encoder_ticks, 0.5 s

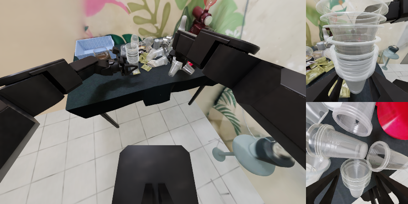R joints -73 0 74 -23 -82 -53 64, 765 -145 45, 14 -8 -99, -52 -85 0, 82. L joints 60 -31 -73 43 43 -56 30, 692 130 99, 31 -95 -7, -95 -31 0, 53. Torso joints 133. Base. Camera 219 26 454, 51 -1 -86, 0 -100 1
1219,2049,2893,1786,1114,1448,2781,82,2729,1700,1217,2533,2532,1410,2391,53,133,0,0,2048

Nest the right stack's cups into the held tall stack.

1224,2041,2891,1796,1112,1451,2780,70,2729,1700,1217,2533,2532,1410,2391,46,133,0,0,2048
